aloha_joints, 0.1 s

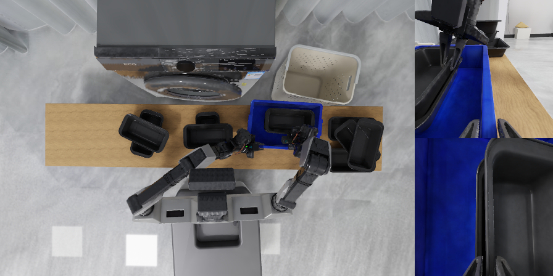R joints -21 106 -25 -32 17 -100, 291 -415 389, 36 3 -93, 93 -9 36, 8. L joints -61 158 -116 -12 -20 39, 227 -269 388, -9 -86 -49, -99 11 -1, 13. Camera 298 -15 1600, -1 2 -100, -4 -100 -2
[-1.061, 2.756, -2.018, -0.209, -0.344, 0.677, 0.14, -0.358, 1.843, -0.431, -0.565, 0.296, -1.752, 0.09]

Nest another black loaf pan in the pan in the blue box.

[-1.063, 2.759, -2.020, -0.204, -0.340, 0.676, 0.00, -0.349, 1.889, -0.416, -0.607, 0.293, -1.748, 0.40]
